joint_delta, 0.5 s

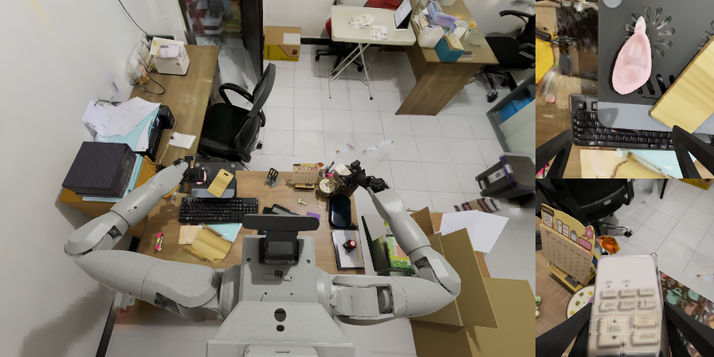R joints -8 -65 24 95 -50 -23 21, 614 -382 217, 65 47 -60, 58 -81 0, 64. L joints 62 75 -81 -102 130 46 -49, 543 430 224, 21 2 -98, 11 -99 1, 89. Camera -10 29 1361, 45 1 -89, 3 -100 1

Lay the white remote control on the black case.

R539483474532473500461459 L498500499501499501502501
